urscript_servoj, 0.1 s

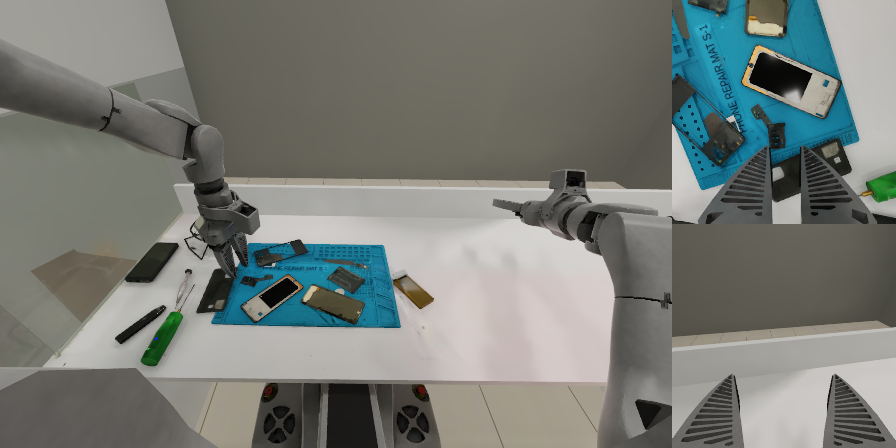R joints -79 -12 25 -118 5 -63 12, 402 -486 176, 89 -19 -43, -21 -98 0, 119. L joints -31 44 145 -91 -28 8 -54, 272 284 68, 1 -2 -100, -94 35 -1, 37. Base. Camera -235 26 581, 81 0 -59, 0 -100 0
servoj([-1.3823, -0.2181, 0.4322, -2.0657, 0.0943, -1.0935, 0.2087]) # right
rq_move(2) # right
servoj([-0.5435, 0.7700, 2.5224, -1.5848, -0.4887, 0.1416, -0.9466]) # left
rq_move(176) # left
set_base([0.000, 0.000, 0.0000])

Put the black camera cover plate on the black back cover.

servoj([-0.4708, 0.7036, 2.4827, -1.5242, -0.5503, 0.2368, -0.9264]) # left
rq_move(175) # left
set_base([0.000, 0.000, -0.0003])
